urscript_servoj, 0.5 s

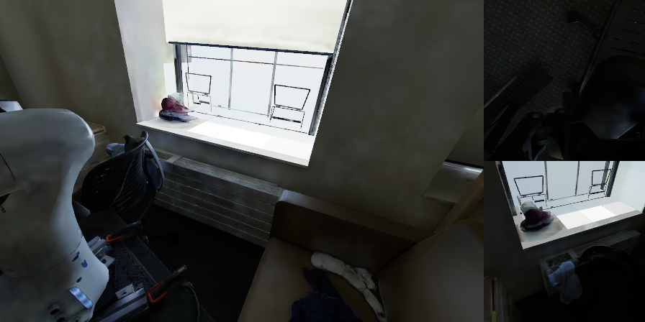R joints 103 27 -14 -136 22 161 110, 34 492 -21, -3 -1 -100, 67 74 -2, 55. Camera 26 -420 498, 70 52 -48, 63 -78 7
servoj([1.7981, 0.4752, -0.2520, -2.3691, 0.3920, 2.8043, 1.9154])
rq_move(95)

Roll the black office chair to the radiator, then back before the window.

servoj([1.5659, 0.4123, -0.1555, -2.5274, 0.2457, 2.9363, 1.5304])
rq_move(218)
